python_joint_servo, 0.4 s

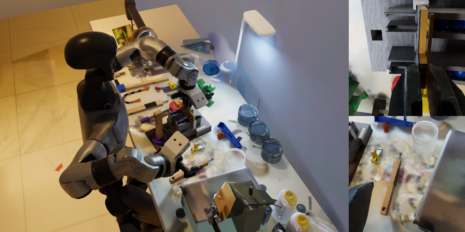R joints 71 -62 -97 -31 86 49 42, 171 -269 234, 72 34 -60, 41 -91 -2, 81. L joints -117 24 -93 19 -60 75 -51, 290 17 120, 0 0 -100, -98 -20 0, 6. Camera -43 -771 1028, 22 63 -75, 94 -33 0
right.servo_j([1.231, -1.083, -1.689, -0.541, 1.509, 0.863, 0.728])
right.gripper.move(0.081)
left.servo_j([-2.039, 0.421, -1.618, 0.329, -1.048, 1.314, -0.891])
left.gripper.move(0.006)

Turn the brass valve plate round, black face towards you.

left.servo_j([-2.136, 0.476, -1.646, 0.283, -1.024, 1.258, -0.994])
left.gripper.move(0.000)
